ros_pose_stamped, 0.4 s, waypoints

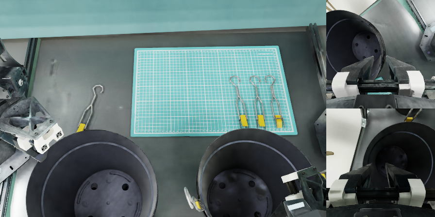R -226 -171 219, -3 46 -89, 95 28 12, 27. L -98 255 255, -36 -2 -93, 49 84 -21, 27. Camera -275 16 767, 45 1 -89, -1 -100 -2
right_pose: {position: {x: -0.2260, y: -0.1709, z: 0.2195}, orientation: {x: -0.571, y: -0.786, z: -0.183, w: 0.149}}
right_gripper: {position: 0.0274}
left_pose: {position: {x: -0.0976, y: 0.2547, z: 0.2555}, orientation: {x: -0.273, y: -0.944, z: 0.060, w: 0.173}}
left_gripper: {position: 0.0273}

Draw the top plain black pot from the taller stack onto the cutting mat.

right_pose: {position: {x: -0.1321, y: -0.0421, z: 0.2197}, orientation: {x: -0.664, y: -0.667, z: -0.197, w: 0.274}}
right_gripper: {position: 0.0282}
left_pose: {position: {x: -0.0976, y: 0.2546, z: 0.2555}, orientation: {x: -0.273, y: -0.944, z: 0.060, w: 0.173}}
left_gripper: {position: 0.0282}
